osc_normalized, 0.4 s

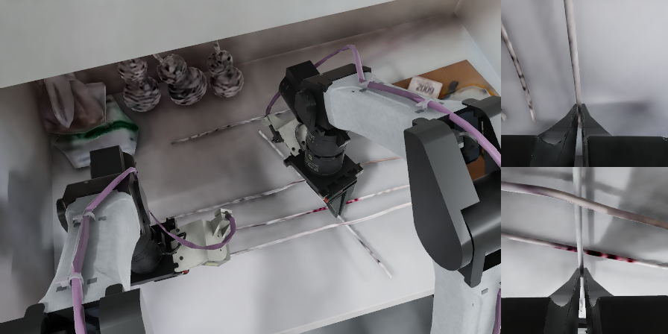R 314 -173 25, -7 -2 -100, 26 -97 0, 3. L 310 146 32, -3 -17 -98, -98 18 0, 3. Camera 39 80 750, 47 -18 -86, -36 -93 0

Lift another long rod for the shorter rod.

[-0.006, 0.068, -0.018, -0.007, -0.012, -0.258, 1.00, 0.002, 0.004, 0.047, 0.109, -0.013, 0.005, 1.00]
